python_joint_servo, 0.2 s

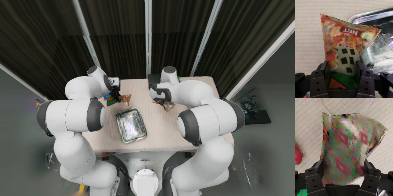R joints 12 9 1 -132 0 139 94, 505 -128 141, -2 -1 -100, -82 57 1, 57. L joints -11 10 11 -132 -32 138 64, 524 205 141, 2 -33 -94, -99 -11 2, 41. Camera -102 -14 1135, 54 1 -84, 2 -100 0
right.servo_j([0.213, 0.157, 0.021, -2.298, -0.005, 2.429, 1.640])
right.gripper.move(0.057)
left.servo_j([-0.186, 0.169, 0.188, -2.299, -0.556, 2.407, 1.111])
left.gripper.move(0.041)

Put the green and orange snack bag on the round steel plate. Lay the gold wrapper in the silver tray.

right.servo_j([0.256, 0.118, 0.048, -2.360, -0.012, 2.480, 1.744])
right.gripper.move(0.056)
left.servo_j([-0.174, 0.219, 0.194, -2.234, -0.614, 2.433, 1.039])
